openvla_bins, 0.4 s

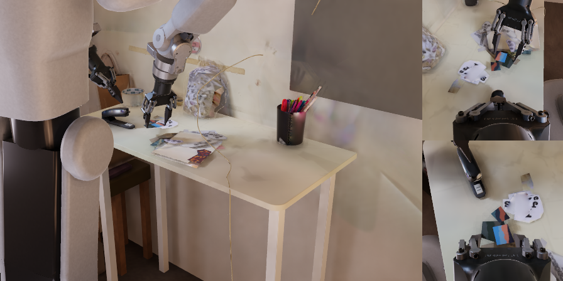R -167 -52 1545, -21 73 65, 84 -21 50, 60. L -284 -126 1608, 58 82 4, -44 35 -83, 0. Camera 596, 0 -92 -39

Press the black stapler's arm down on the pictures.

118 128 136 129 112 120 48 128 128 128 128 128 128 0
